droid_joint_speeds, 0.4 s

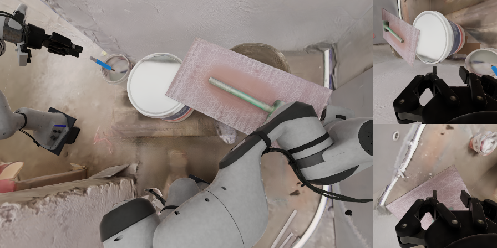R joints -51 -17 16 -137 8 122 -94, 384 -727 401, 5 1 -100, -80 60 -3, 60. L joints -36 -35 5 -149 -35 141 -28, 373 172 508, 20 -60 -77, -24 73 -64, 56. Camera 232 -503 1150, 7 24 -97, 40 -90 -19

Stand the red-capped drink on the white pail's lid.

[-0.19, -0.11, -0.39, -0.41, -0.10, 0.46, 0.18, 0.32, 0.00, 0.00, 0.00, 0.00, 0.00, 0.00, 0.00, 0.37]
